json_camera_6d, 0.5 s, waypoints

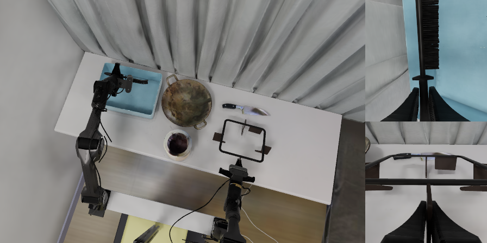R 260 191 1344, 24 -70 67, 96 26 -7, 4. L -304 -221 1432, 14 -35 93, -19 91 37, 11. Camera 1484, 0 -27 -96
{"right": {"position": [0.260, 0.191, 1.344], "rotation": [0.122, -0.660, -0.741, 0.963, 0.259, -0.072], "gripper": 0.004}, "left": {"position": [-0.304, -0.221, 1.432], "rotation": [0.971, 0.233, -0.062, -0.194, 0.909, 0.368], "gripper": 0.011}}

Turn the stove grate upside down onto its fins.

{"right": {"position": [0.248, 0.262, 1.427], "rotation": [0.196, -0.879, -0.436, 0.965, 0.252, -0.074], "gripper": 0.000}, "left": {"position": [-0.304, -0.221, 1.432], "rotation": [0.970, 0.234, -0.061, -0.196, 0.909, 0.367], "gripper": 0.006}}
